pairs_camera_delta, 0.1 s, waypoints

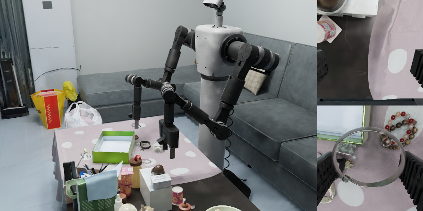R -138 123 2004, -5 96 28, -6 -29 96, 58. L 47 220 1512, 0 93 36, -36 -33 87, 80. Camera 916, 0 -94 -34

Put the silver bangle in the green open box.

R: position x=-27 y=-20 z=-61 rotation rx=-2.7 ry=-2.7 rz=+1.1 grip=-16 | L: rotation rx=+0.0 ry=-0.1 rz=+0.0
